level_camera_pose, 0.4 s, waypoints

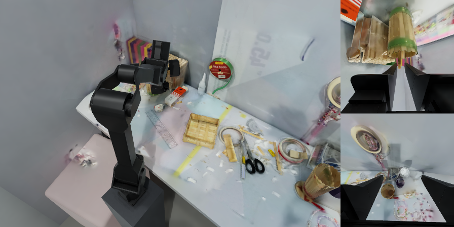R 497 413 222, 49 64 59, 78 -2 -62, 86. L -68 558 704, -16 54 83, -98 -1 -18, 16. Camera 699, 0 77 64, 100 0 0
R624603306549564559578498438086 L483639426484554583402499482016

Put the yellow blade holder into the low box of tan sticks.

L488635419489557581404514477018
